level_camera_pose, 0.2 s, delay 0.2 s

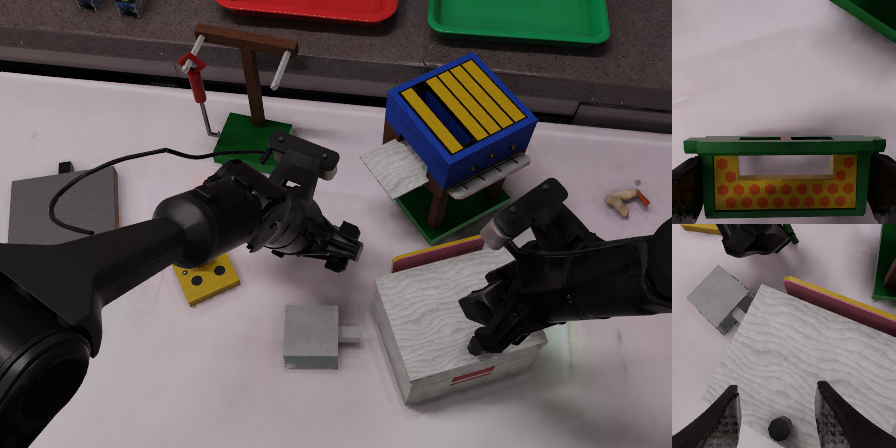R 139 572 267, -51 81 30, 71 20 67, 39. L -31 681 395, 21 89 40, 90 -2 -43, 85. Camera 752, 0 86 51, 100 0 0
R535643317449581530571520567039 L492670349521589540590498457085

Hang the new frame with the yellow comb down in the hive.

R529633323434572522567542560040 L492664339537576554587493450044
